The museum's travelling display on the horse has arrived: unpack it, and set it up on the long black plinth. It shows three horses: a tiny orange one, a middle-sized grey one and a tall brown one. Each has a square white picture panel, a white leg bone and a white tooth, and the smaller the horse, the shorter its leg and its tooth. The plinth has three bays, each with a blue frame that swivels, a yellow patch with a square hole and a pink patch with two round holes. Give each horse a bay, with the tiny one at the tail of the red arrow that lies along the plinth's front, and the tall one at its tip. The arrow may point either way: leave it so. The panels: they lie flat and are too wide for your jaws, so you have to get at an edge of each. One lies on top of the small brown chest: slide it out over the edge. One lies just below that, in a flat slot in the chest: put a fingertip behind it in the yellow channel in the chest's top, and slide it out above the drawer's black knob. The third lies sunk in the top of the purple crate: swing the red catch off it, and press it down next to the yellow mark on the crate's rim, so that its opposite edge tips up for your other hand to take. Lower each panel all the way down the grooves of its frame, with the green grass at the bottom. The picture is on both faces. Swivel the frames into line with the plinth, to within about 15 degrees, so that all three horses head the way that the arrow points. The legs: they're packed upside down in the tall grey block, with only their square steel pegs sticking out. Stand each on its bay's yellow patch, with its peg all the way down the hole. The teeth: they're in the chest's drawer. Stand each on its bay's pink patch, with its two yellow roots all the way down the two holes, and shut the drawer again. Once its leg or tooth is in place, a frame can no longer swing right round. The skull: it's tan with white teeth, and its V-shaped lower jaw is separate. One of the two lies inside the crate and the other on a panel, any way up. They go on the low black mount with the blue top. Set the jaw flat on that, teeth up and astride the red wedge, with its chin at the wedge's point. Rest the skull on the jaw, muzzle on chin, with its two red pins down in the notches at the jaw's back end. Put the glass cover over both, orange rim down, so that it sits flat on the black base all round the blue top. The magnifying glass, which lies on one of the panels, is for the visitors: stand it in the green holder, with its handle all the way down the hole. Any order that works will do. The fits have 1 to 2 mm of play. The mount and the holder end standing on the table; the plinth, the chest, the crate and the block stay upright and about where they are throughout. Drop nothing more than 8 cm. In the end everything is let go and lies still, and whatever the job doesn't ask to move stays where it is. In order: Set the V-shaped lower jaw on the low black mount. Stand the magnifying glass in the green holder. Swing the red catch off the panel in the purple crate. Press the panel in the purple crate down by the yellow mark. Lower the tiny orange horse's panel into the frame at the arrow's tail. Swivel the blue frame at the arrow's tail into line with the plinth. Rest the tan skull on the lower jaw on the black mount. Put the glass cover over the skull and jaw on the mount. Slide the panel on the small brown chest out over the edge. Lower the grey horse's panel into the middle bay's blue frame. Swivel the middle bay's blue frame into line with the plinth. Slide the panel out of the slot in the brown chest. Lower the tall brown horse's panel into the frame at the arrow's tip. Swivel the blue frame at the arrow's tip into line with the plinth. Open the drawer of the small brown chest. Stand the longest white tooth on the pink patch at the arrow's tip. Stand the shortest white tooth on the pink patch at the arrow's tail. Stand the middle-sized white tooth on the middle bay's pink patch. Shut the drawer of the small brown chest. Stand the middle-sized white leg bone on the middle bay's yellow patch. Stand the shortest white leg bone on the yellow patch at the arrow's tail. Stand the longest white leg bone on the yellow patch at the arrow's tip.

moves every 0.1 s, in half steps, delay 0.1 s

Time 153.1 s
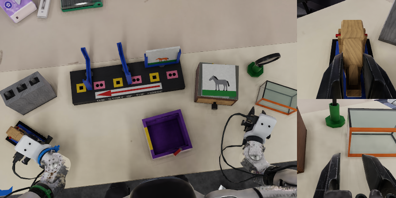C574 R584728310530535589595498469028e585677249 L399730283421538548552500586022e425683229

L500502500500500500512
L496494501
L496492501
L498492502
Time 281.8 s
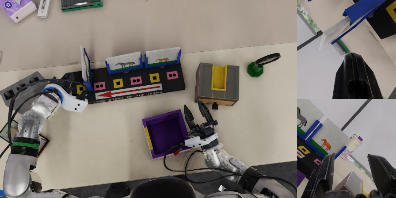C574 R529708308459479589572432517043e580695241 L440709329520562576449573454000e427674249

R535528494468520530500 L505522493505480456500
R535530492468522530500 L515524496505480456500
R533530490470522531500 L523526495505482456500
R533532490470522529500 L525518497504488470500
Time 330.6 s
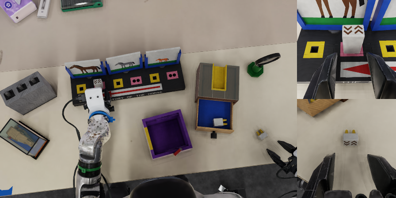C574 R594732281447548570580501560042e584688234 L457727323486551585599500517038e457713243

R507494495508504499500
R509496495
R509498495
R509498493
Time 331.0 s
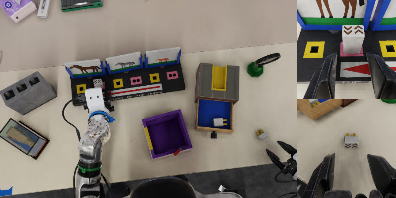C574 R594732281447544572580498560042e583689233 L457727323486551585599500517038e457713243

R509500495
R506498497
R504500497
hold
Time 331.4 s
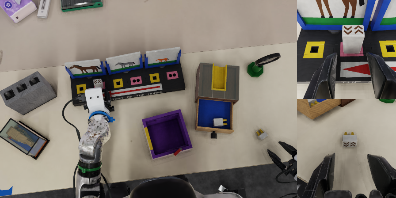C574 R595732280448544573581498559042e583689233 L457727323486551585599500517038e457713243

hold
hold
R492508513
R485514524498502500500
R480520528
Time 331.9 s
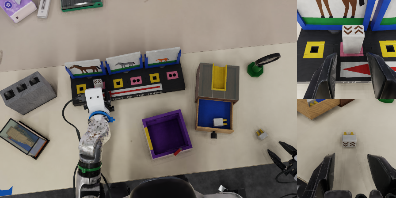C574 R594732282449544574582497558042e583689233 L457727323486551585599500517038e457713243

R482518518
R486516514
R486514512
R487514510
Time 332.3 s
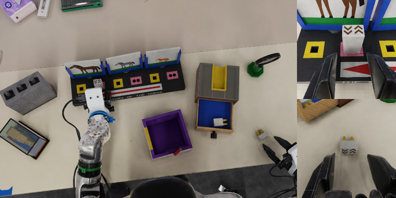C574 R592734285449544574582498557042e583689234 L457727323486551585599500517038e457713243

R489512511
R489512511
R489512511
R489512507
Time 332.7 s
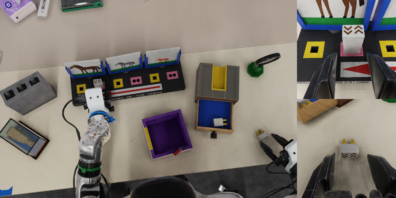C574 R591735288449545574582497557042e583690235 L457727323486551585599500517038e457713243

R492508503
R494506501
R496506500500500500460
R496504500500500500460
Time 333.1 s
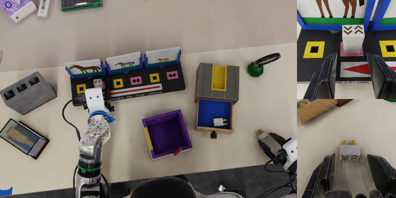C574 R590736288450545574582498557035e583690235 L457727323486551585599500517038e457713243

R496504500500500500472
R496504500498498500476
R498502500498498500476
R498504498498498500476
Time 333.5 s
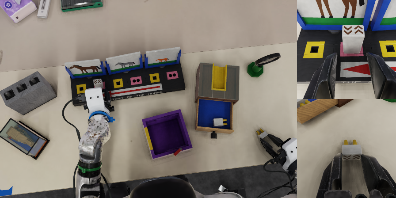C574 R590736289450544574582497557024e583690235 L457727323486551585599500517038e457713243

hold
hold
hold
hold
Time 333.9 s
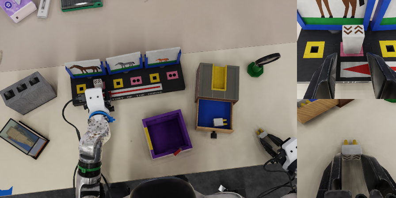C574 R589736289449544574582497558024e583689235 L457727323486551585599500517038e457713243

R498472498
R498444498
R474436517506486497490
R450442546521474495490
R442460547524464489490
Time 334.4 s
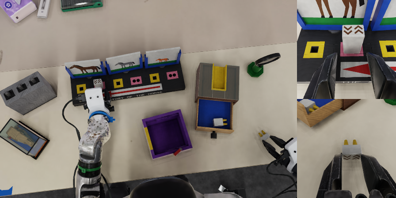C574 R588730288447548570579497561024e586682233 L457727323486551585599500517038e457713243

R443468539520462482490
R445474535519462480490
R443476533519460480490
R445478534521462480490
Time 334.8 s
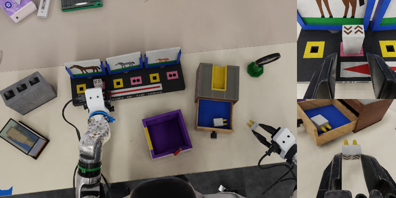C574 R579726295437545563563483576024e586680237 L457727323486551585599500517038e457713243

R448478530521462478490
R448478528519462478490
R448476526519460480490
R449478524521462480490
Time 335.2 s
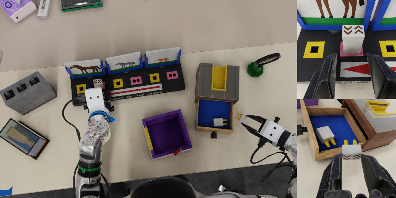C574 R570723300429547553542468585024e586680242 L457727323486551585599500517038e457713243

R449478520521462480490
R449480518521462478490
R449478518521462478490
R451476518521462478490
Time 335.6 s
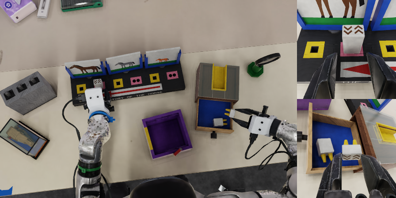C574 R561721303425551541518455588024e585680247 L457727323486551585599500517038e457713243

R451476518521462478490
R451476518523462479490
R451480518523462481490
R451478518523464479490
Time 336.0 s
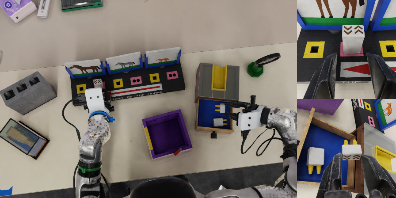C574 R554718307424558531492445583024e583680252 L457727323486551585599500517038e457713243

R451478518523464479490
R453478518523466477490
R451478520525466479490
R453478520525466477490
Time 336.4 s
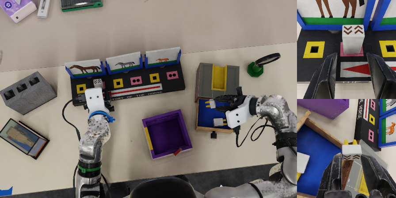C574 R546716310427564523468439572024e581681258 L457727323486551585599500517038e457713243

R453478520527466477490
R453478522527466477490
R453482522527468477490
R457486525527470475490
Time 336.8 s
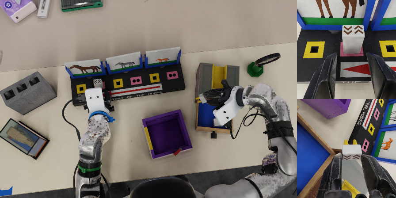C574 R539714314433572518447436556024e578681264 L457727323486551585599500517038e457713243

R463492526528472471490
R466496528526472469490
R468498528526472469490
R472500531526474469490
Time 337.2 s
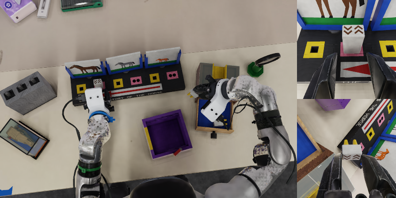C574 R533715318443580518428441537024e573681270 L457727323486551585599500517038e457713243

R472502531526476467490
R472500531526476467490
R472496533526476469490
R470496533526474469490
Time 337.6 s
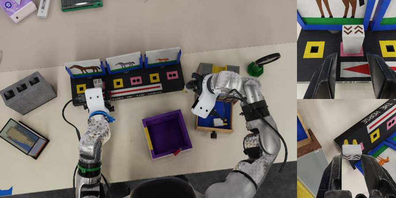C574 R529717323458588522413454519024e567681276 L457727323486551585599500517038e457713243

R470498533526474469490
R470500534526474467490
R468500534526474467490
R469502538526476467490
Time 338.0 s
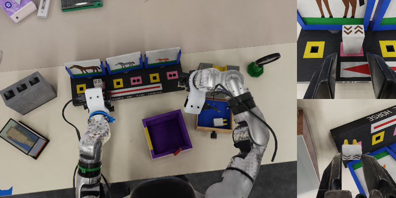C574 R524720327472592528404471501024e561680281 L457727323486551585599500517038e457713243

R471502539526478469490
R478498532519486478490e462498515
R480494528516488482490e466496512
R478488530516488486490
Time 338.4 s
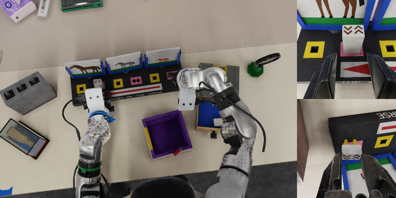C574 R521723332485592535401489489024e553679284 L457727323486551585599500517038e457713243

R480486530518488486490
R481488524516490488490
R483486522513492492490
R483486520510494497490
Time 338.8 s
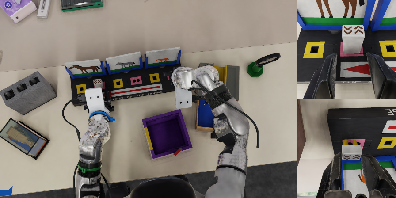C574 R520725335492591540401498484024e549679285 L457727323486551585599500517038e457713243

R486490516508494499490
R486494512506496501490
R485490510506496503490
R485490506504496502490
